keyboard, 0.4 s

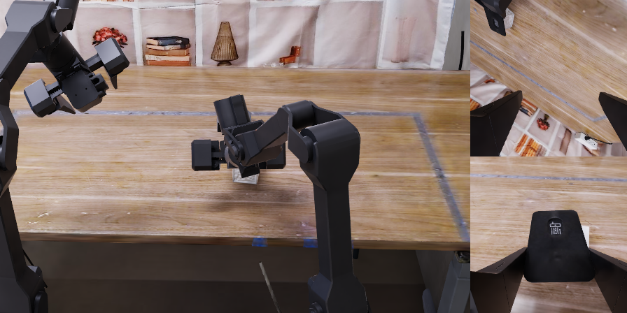R -1 770 1111, -8 61 79, 100 3 8, 60. L -267 590 1050, 20 84 50, -86 40 -33, 86. Camera 855, 0 57 82, 100 0 0

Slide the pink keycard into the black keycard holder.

R> d9 f6 w10 i3 e3 j1 x21
